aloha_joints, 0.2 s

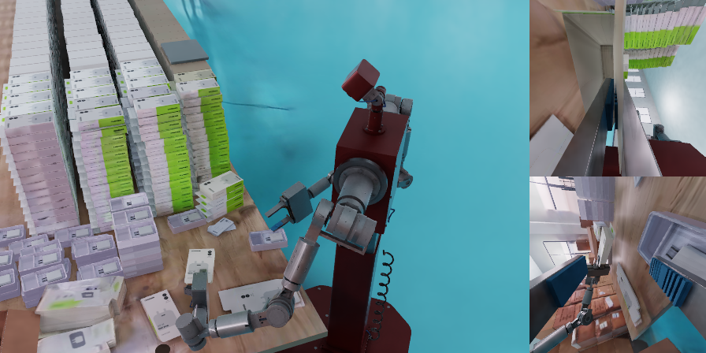R joints 90 -87 40 98 9 -24 -98, 307 -3 105, 57 76 -31, -18 -25 -95, 74. L joints -105 -63 90 -51 -114 83 20, 430 328 99, 39 -92 -11, 3 -10 99, 2. Torso joints 122. Base. Head 0 54. Camera -190 1426 1339, 28 -77 -56, -94 -35 0
[-1.824, -1.098, 1.572, -0.893, -1.990, 1.448, 0.351, 0.03, 1.576, -1.523, 0.696, 1.706, 0.159, -0.418, -1.702, 1.00, 0.122, 0.000, 0.000, 0.000, 0.000, 0.946]

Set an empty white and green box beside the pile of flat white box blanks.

[-1.830, -1.100, 1.566, -0.868, -1.999, 1.462, 0.367, 0.02, 1.576, -1.523, 0.696, 1.706, 0.159, -0.418, -1.702, 1.00, 0.122, 0.000, 0.000, 0.000, 0.000, 0.946]
